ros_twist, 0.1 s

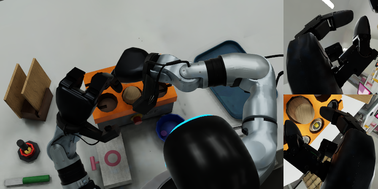R 299 8 153, -1 -3 -100, 56 83 -3, 50, tips 10 55 134, 9 112 134, -36 41 63. L 301 63 265, 61 -78 -12, 16 27 -95, 11, tips 6 -80 127, 6 -92 127, -41 -45 60. Camera -69 135 950, 40 -17 -90, -39 -92 0

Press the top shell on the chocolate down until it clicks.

right_twist: {linear: {x: 0.000, y: 0.000, z: 0.000}, angular: {x: 0.00, y: 0.00, z: 0.00}}
right_gripper: {position: 0.056}
right_thumb: {thumb_x: 0.000, thumb_y: 0.000, thumb_z: 0.000}
right_index: {index_x: 0.000, index_y: 0.000, index_z: 0.000}
right_middle: {middle_x: 0.000, middle_y: 0.000, middle_z: 0.000}
left_twist: {linear: {x: 0.000, y: 0.000, z: 0.000}, angular: {x: 0.00, y: 0.00, z: 0.00}}
left_gripper: {position: 0.017}
left_thumb: {thumb_x: 0.000, thumb_y: 0.000, thumb_z: 0.000}
left_index: {index_x: 0.000, index_y: 0.000, index_z: 0.000}
left_middle: {middle_x: 0.000, middle_y: 0.000, middle_z: 0.000}
